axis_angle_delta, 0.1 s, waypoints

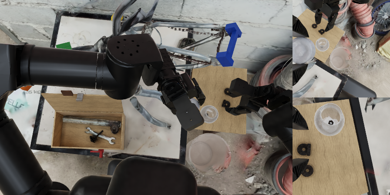R 379 -311 84, 5 33 -94, 97 -23 -3, 55. L 299 -106 340, -13 -42 -90, -50 81 -31, 51. Camera 155 13 1051, 22 2 -98, 9 -100 0

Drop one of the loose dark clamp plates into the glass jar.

right position: 0.9 -1.6 -4.5; rotation: -0.78 -0.04 -0.62 5.7; gripper: 5.5
left position: 0.0 0.0 0.0; rotation: -0.58 -0.81 -0.11 0.4; gripper: 1.0
